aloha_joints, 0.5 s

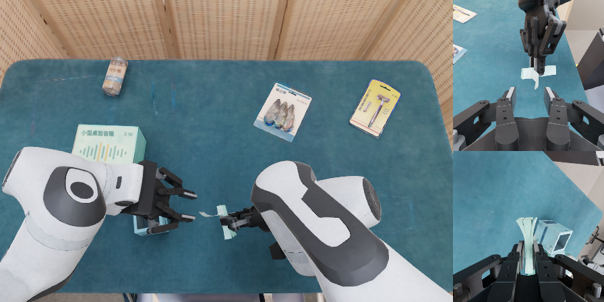R joints -19 -5 41 -153 76 136 65, 361 2 136, -3 67 -74, -47 65 60, 11. L joints -26 -15 24 -157 -59 130 85, 373 95 186, 3 -73 -68, -100 -4 1, 38. Camera 243 8 859, 37 2 -93, 8 -100 1
[-0.458, -0.255, 0.413, -2.742, -1.033, 2.272, 1.476, 0.45, -0.328, -0.080, 0.708, -2.671, 1.318, 2.381, 1.133, 0.13]

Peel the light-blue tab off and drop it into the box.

[-0.470, -0.314, 0.412, -2.774, -1.026, 2.302, 1.445, 0.44, -0.324, -0.034, 0.700, -2.649, 1.317, 2.389, 1.136, 0.00]
